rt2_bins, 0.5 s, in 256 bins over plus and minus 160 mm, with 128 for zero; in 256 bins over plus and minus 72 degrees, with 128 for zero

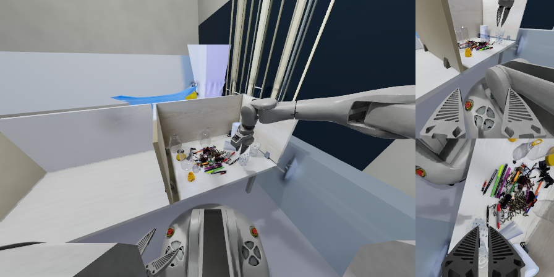R 474 -184 175, 32 -6 -94, 74 64 21, 23. L 51 202 51, 74 -42 -53, -50 -87 0, 119. Base. Camera -119 28 657, 84 0 -54, 0 -100 0

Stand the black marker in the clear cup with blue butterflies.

0 128 128 128 128 128 128 208 128 128 128 128 128 128 3 143 138 127
